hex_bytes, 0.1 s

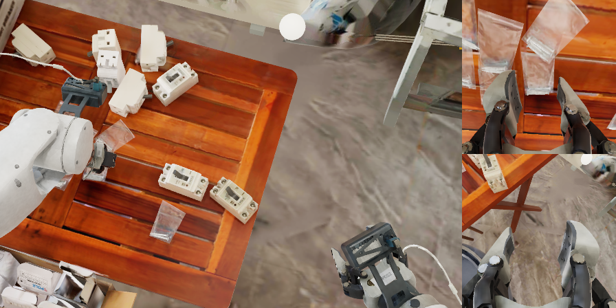R 182 986 211, -40 53 75, 88 0 48, 53. L -235 1077 381, 5 97 24, 99 0 -17, 43. Camera 1104, 0 94 34, 100 0 0

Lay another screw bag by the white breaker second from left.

80080080080080080091F7ED80783F800800800A8C
